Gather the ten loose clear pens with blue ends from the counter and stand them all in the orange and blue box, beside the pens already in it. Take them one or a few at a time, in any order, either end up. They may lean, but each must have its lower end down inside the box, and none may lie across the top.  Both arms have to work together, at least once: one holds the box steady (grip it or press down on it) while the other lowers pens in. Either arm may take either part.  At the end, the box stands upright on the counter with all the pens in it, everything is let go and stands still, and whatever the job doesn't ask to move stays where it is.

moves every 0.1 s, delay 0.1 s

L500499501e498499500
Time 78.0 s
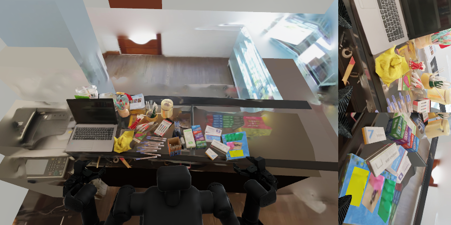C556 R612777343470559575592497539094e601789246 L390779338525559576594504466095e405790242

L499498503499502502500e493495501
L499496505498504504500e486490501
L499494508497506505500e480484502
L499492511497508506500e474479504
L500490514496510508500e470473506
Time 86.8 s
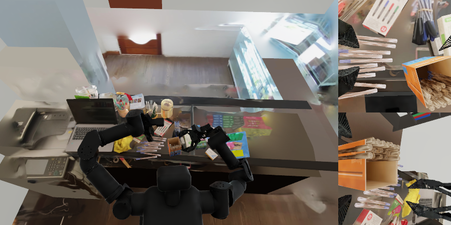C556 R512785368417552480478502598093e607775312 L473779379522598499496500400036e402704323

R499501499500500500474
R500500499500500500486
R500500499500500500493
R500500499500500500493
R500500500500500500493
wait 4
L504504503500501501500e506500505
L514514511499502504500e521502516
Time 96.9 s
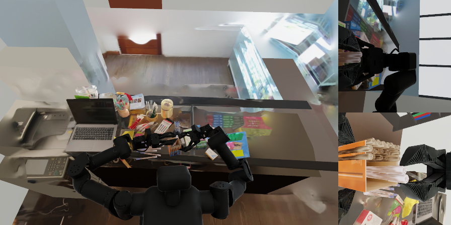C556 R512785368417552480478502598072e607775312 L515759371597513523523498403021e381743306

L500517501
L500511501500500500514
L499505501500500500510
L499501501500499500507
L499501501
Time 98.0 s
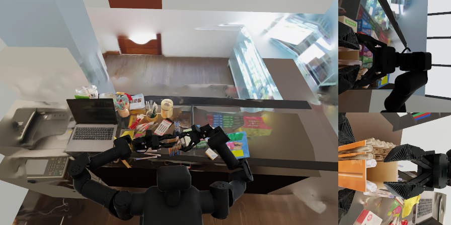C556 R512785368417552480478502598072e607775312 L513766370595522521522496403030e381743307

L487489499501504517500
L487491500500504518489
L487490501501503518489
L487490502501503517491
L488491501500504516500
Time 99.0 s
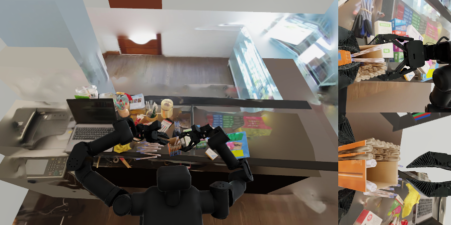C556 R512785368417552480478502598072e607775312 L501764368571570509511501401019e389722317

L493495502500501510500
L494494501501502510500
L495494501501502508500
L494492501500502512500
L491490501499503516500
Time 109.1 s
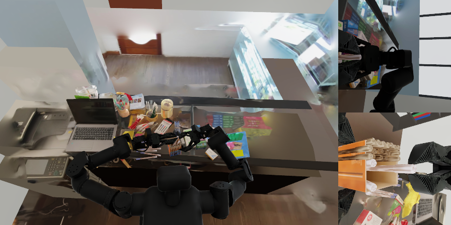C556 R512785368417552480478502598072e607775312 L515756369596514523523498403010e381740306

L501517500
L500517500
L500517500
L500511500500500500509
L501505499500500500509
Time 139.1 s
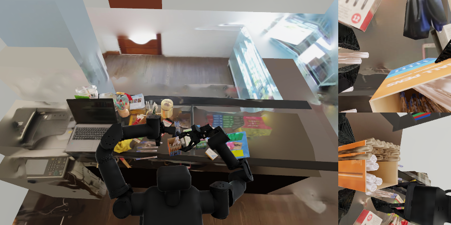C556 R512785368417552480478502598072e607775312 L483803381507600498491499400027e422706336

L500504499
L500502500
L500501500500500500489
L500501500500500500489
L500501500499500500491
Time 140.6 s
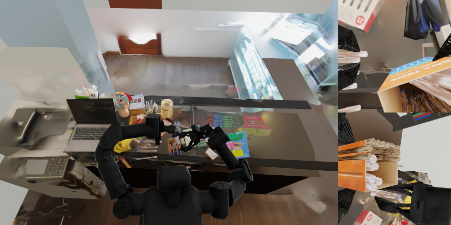C556 R512785368417552480478502598072e607775312 L483799380506600498490498400021e421704335

L501497501
L501497501
L501498501
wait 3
L505482502500497496500e495495496
L518436504501492485500e481483483
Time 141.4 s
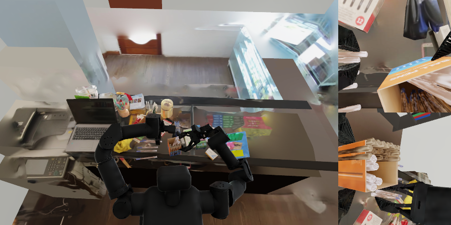C556 R512785368417552480478502598072e607775312 L483798380507600497491498400021e420703333

L529379503503489471500e465472467
L531341495505491464500e457469455
L516397496505495478500e474482471
L509411487505498481500e479487474
L507427478502500484500e481492477
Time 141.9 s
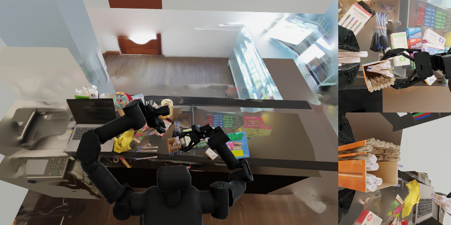C556 R512785368417552480478502598072e607775312 L494746377548588503503501400021e407694321

L502448491505500490500e488494484
L501489497
L500502500
L500502500
L500502500
L500502500
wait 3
L506500499500498492500
L511499499501496484500
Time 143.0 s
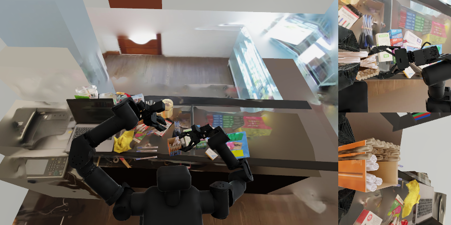C556 R512785368417552480478502598072e607775312 L496731373559580506504504400021e402693315

L510500499501496481500
L512500497501496481500
L512501497500496481500
L511501497500497482500
L511501498500496482500
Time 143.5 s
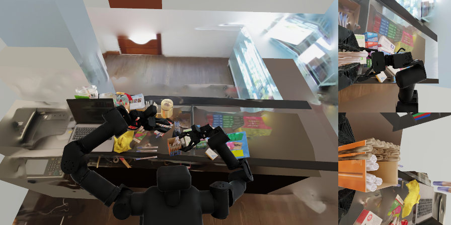C556 R512785368417552480478502598072e607775312 L503729373582556513513504401021e390706312

L511501497500496481500
L511502496500496481500
L511503497500496482500
L511506496500497483500
L510509497500497483500
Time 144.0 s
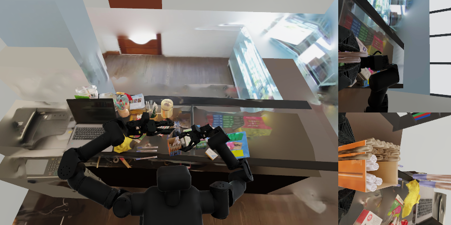C556 R512785368417552480478502598072e607775312 L510727372595525521521501402021e382720307

L506515498499498491500
L502519498
L500515500
L499516500
L499516500
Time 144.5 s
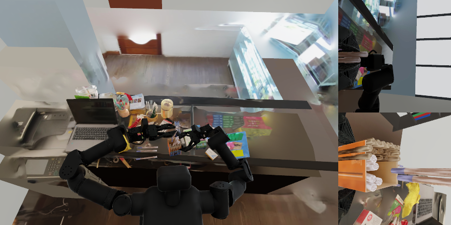C556 R512785368417552480478502598072e607775312 L512733371596514523523498403021e380727305

L500516500
L500516500
L500516500
L500516500
L500516500
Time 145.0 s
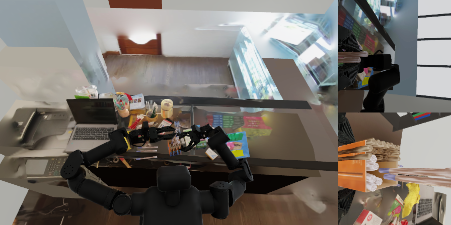C556 R512785368417552480478502598072e607775312 L512741371596514523523498403021e380730305

L499516500
L499516500
L500516499
L500516499
L500515500
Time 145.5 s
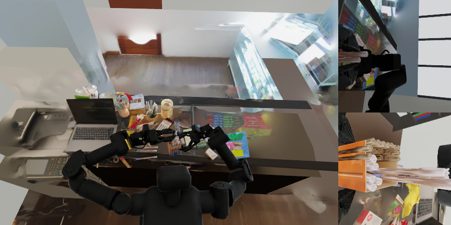C556 R512785368417552480478502598072e607775312 L512748371596514523523498403021e380732305

L500516500
L500516501
L499516501
L499516501
L499516501
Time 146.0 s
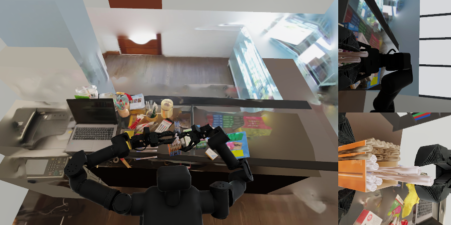C556 R512785368417552480478502598072e607775312 L513755370596514522523498403021e380735306

L499516502
L499516502
L500517501
L500517501
L499511501500500500514
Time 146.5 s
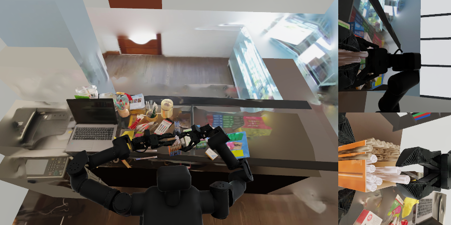C556 R512785368417552480478502598072e607775312 L513762370596514523523498403021e380737306

L499505502500500500510
L499501501500500500507
hold
hold
hold
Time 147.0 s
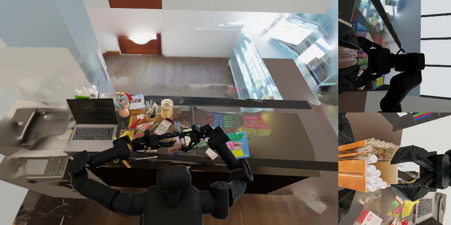C556 R512785368417552480478502598072e607775312 L513764371596514522523498403030e381738306

hold
L495500499499500508500
L490500498497501515500
L489493497498502518500
L489493497499502518500
L490493496499503518488
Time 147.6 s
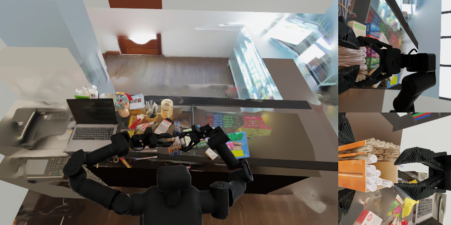C556 R512785368417552480478502598072e607775312 L508765370592534520522497403030e380731306

L491493497499503518488
L494493501500501511491
L495493500500501509500
L492497498498501512500
L494493499500501511500
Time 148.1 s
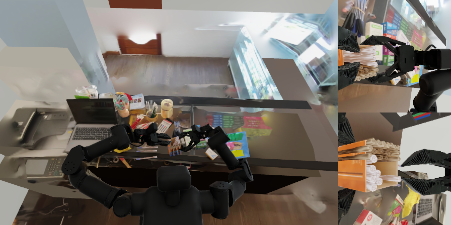C556 R512785368417552480478502598072e607775312 L504765368581557515520498402019e384721310

L494491500500501513500
L493491499498502517500
L494486500498503518500
L494485501498502518500
L494486500499502518500
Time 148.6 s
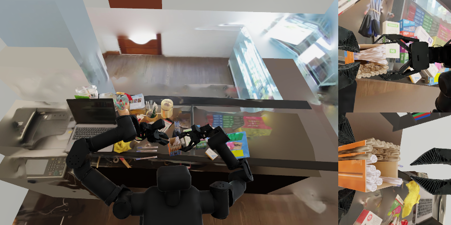C556 R512785368417552480478502598072e607775312 L500762366561578509517498401019e394707317

L493487500498502518500
L496491502500501511500
L500495503501500503500
hold
hold
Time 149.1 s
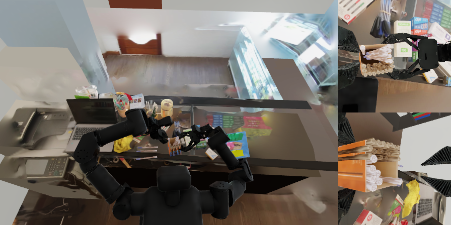C556 R512785368417552480478502598072e607775312 L498759366546589506515499401019e406697322

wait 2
L490528495499499508500e505502505
L466587480495500524500e515509517
L442626457491504535500e523517527
L443603455492506530500e519518523
L471546474495504514500e509509511
L494511492498501503500
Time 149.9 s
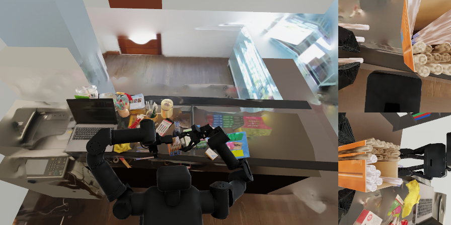C556 R512785368417552480478502598072e607775312 L478797355508600499512498401019e412701329

L501501498
hold
hold
hold
L500505499
L500509499
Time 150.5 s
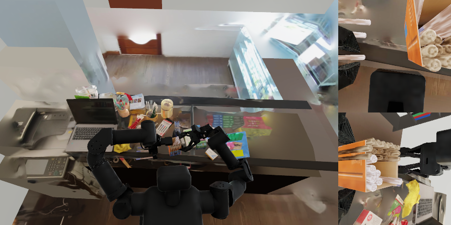C556 R512785368417552480478502598072e607775312 L478798354507600499512498401019e412702329

L500510498
L500510498e505495500
L500509498e505493499
L498507499
L499506499
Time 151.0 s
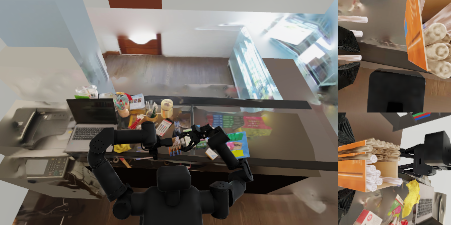C556 R512785368417552480478502598072e607775312 L478803354507600498512498401019e413701330

L500504498
L500503498
L500501498500500500488
L500501498500500500488
L500501498500501500492
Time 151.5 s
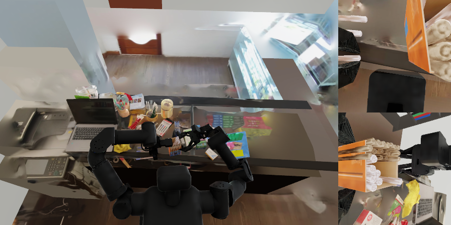C556 R512785368417552480478502598072e607775312 L478804354507600499512498401013e414702330

hold
hold
hold
L499495499
L499489499
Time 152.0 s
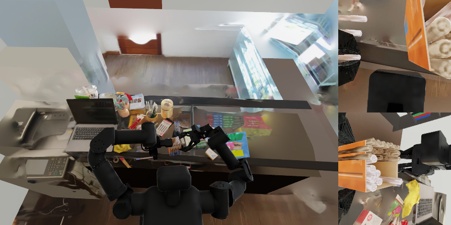C556 R512785368417552480478502598072e607775312 L478804354507600499512498401010e413701330

L499485501e502486493
L500484501e502485492
L498490501
L499496500
hold
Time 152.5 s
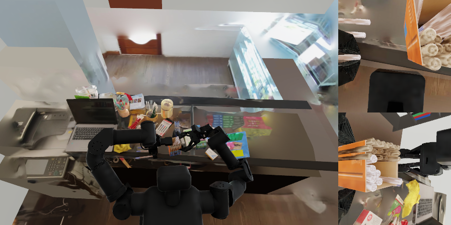C556 R512785368417552480478502598072e607775312 L478798354507600499511498401010e413697327

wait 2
L511486506501498495500e497497496
L538445522502494481500e486492486
L563389541506492465500e474487473
L565346545510494456500e468486465
L535397526508497472500e480492476
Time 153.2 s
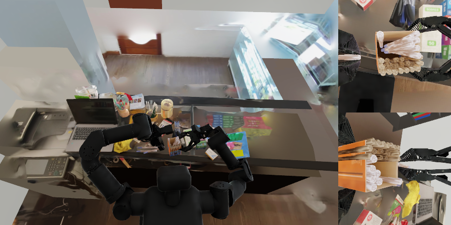C556 R512785368417552480478502598072e607775312 L495769363539592503517496402010e408694321

L519405514508499477500e483495479
L514417504505501480500e486497483
L507441507506500487500e491497488
L502487501502500497500
hold
